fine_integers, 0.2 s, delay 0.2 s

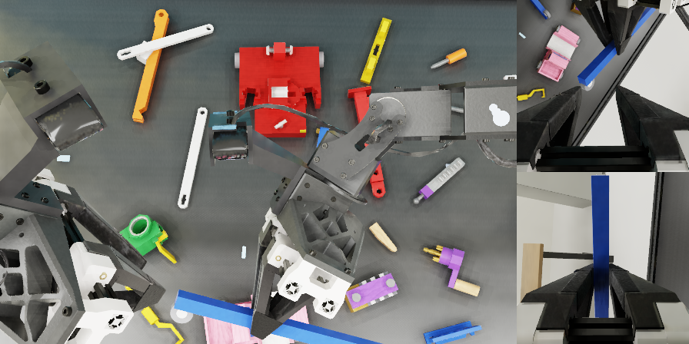R -133 -3 261, -77 47 -44, 53 8 -85, 10. L -107 81 354, -4 -62 -78, -67 -57 48, 29. Camera -149 -10 780, 27 2 -96, 3 -100 -1
-13275,-331,26092,-15862,-12935,4189,1013,-10692,8059,35359,23160,-9070,2668,2862

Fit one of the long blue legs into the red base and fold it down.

-12216,-107,25976,-13253,-14030,1738,0,-10621,8018,35499,23103,-9050,2656,2754
